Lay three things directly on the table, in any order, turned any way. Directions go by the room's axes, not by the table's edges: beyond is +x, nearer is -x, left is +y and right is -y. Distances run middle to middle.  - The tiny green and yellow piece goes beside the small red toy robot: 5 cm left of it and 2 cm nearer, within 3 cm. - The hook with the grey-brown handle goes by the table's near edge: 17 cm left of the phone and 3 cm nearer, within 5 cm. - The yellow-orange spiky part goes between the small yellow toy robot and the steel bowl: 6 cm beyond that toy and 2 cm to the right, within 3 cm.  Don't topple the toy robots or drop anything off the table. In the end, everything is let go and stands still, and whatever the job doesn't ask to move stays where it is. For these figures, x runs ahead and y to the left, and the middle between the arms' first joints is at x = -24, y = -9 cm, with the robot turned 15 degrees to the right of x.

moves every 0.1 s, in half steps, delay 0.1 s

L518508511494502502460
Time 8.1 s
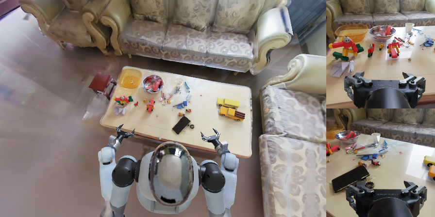C568 R592759314479556580597500526104e580722167 L435759322529555578594501465104e434725176

L538516520489504506460
L558516532488508508460e426512544
L565520534485510507466e316438563
L562518529487510506478
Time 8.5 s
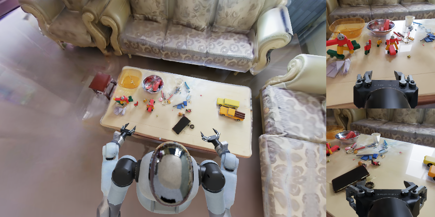C568 R592759314479556580597500526104e580722167 L441762327528562574593502464057e422724184

L560536517480512510489e295390626
L567536519480512509500e333412662
L562532524482512510500
L562528529484510509500
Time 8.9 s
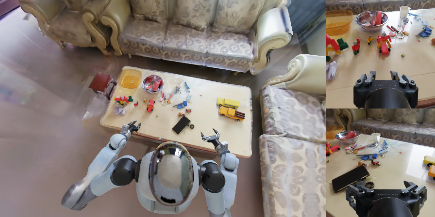C568 R592759314479556580597500526104e580722167 L453767332528572564591501458041e385707209

L561526533484510509500e447470683
L558522536486510509500e470476675
L555520541487508511500
L559520542487508511500
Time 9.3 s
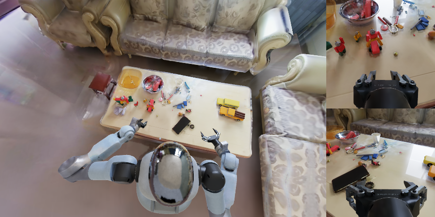C568 R592759314479556580597500526104e580722167 L465773338528580553588500453041e375702243

L562522543485510511500e522480667
L563524545485510511500e532474666
L554522546485510513500e540470653
L545518542489508512500e540472626
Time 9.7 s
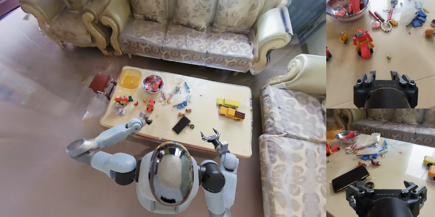C568 R592759314479556580597500526104e580722167 L475777342527586544586499450041e378701266

L529508537494506508500
L514506519497502503500
L512506513497502503500
L515510508495502504500e519482540
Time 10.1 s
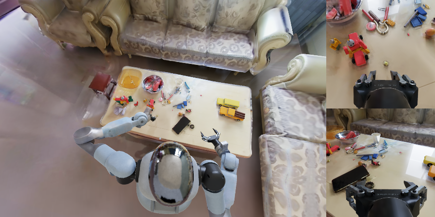C568 R592759314479556580597500526104e580722167 L483780349524590537584500446041e385697285

L514506512e519478540
L510504512497502503500
L511504507
L509504510497500503500
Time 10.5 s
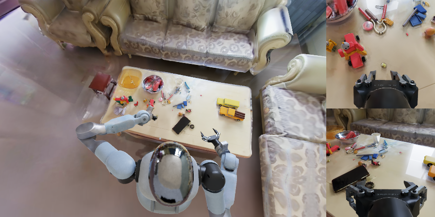C568 R592759314479556580597500526104e580722167 L486781350523591534584500445041e388694291

L508506506e514470531
L511504507498502501500e513462534
L504502505
L501502504
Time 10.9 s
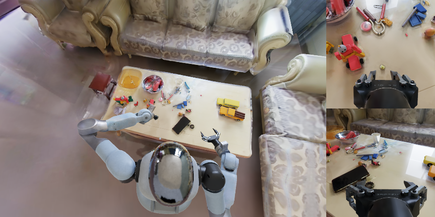C568 R592759314479556580597500526104e580722167 L488782351522592532583500445041e390691296

Le504490507
Le502490508
hold
hold
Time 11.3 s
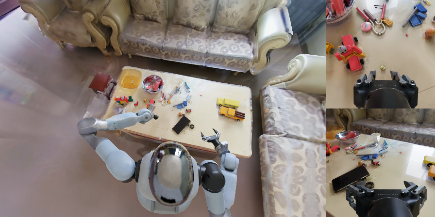C568 R592759314479556580597500526104e580722167 L488782352522592532583500445041e391689297

hold
L503504501
L503508503
L503512503e510478520
L501514504e512470524
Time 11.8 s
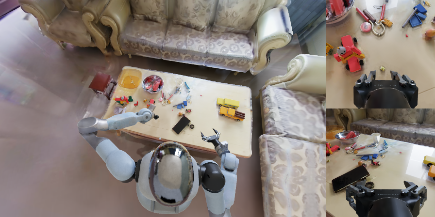C568 R592759314479556580597500526104e580722167 L489783352522592532583499445041e391689298

L498508507
L498508507
L502510506
L502510506e515472520
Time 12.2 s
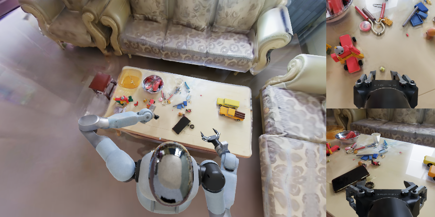C568 R592759314479556580597500526104e580722167 L489785353522592532583499445041e393686301

L503512503e516466524
L496508508
L497508505
L499510504
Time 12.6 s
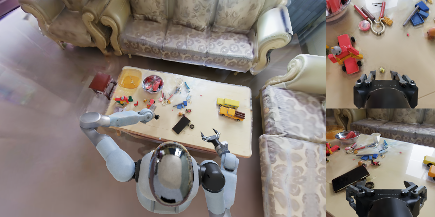C568 R592759314479556580597500526104e580722167 L490787353522592532583499444041e395682303

L502512506e516480518
L501514504e517476520
L497508505
L497508505
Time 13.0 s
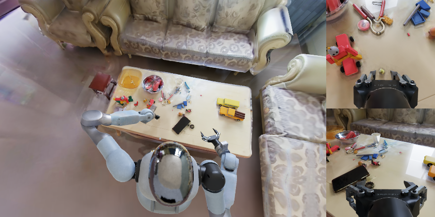C568 R592759314479556580597500526104e580722167 L490789354522592532583499444041e398680306

L499510504
L501512504e515486514
L501514502e518482517
L497506505
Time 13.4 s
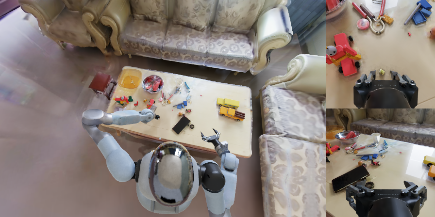C568 R592759314479556580597500526104e580722167 L491791355522592532583499445041e399679307

L495504506
L499504503
L498506501
L498508501e511488509
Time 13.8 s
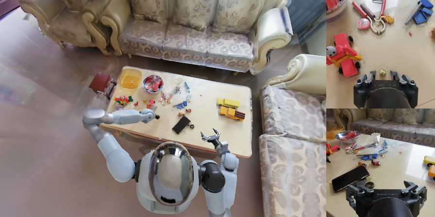C568 R592759314479556580597500526104e580722167 L491792355522592532583499445041e400678309

L497510499e512486511
L496510499
L495512497
L500500500
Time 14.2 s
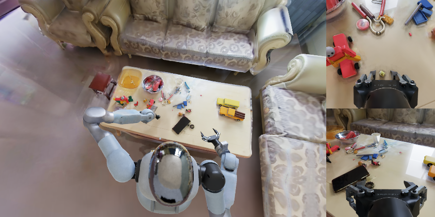C568 R592759314479556580597500526104e580722167 L491793356523592533583499444041e402676310

L500500500500500500500
L498498501
L497500499
L492496496499500503494
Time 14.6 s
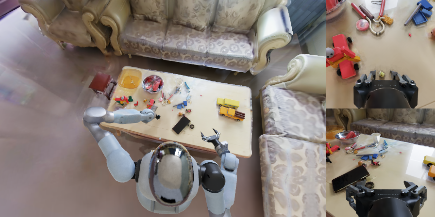C568 R592759314479556580597500526104e580722167 L492793356523592532583499444041e402676310

L486490494499500503494
L487492498501500502488
L492496501501500502488
L496500501501500502488
